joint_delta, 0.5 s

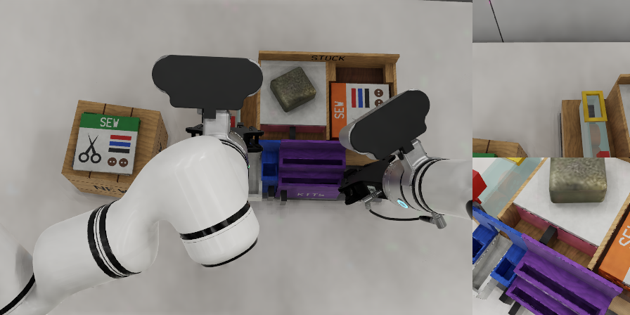R joints 35 91 -120 -90 55 67 10, 385 -138 79, 27 27 -92, 58 -81 -7, 0. L joints -63 -118 112 91 -20 -105 -64, 414 34 172, 49 -1 -87, 0 -100 1, 26. Camera 165 10 905, 28 1 -96, 5 -100 0

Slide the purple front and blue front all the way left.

R520524492500481508527500 L450525507451435508470499
